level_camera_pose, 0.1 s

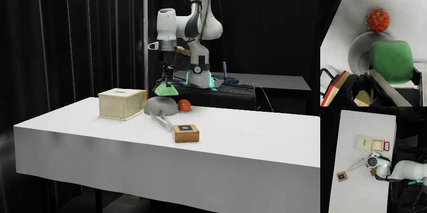R 33 260 1415, 0 100 2, 19 2 -98, 69. Camera 390, 0 24 97, 100 0 0
R508565604500600502519502402069

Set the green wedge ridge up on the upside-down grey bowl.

R502565611500600501520501402029
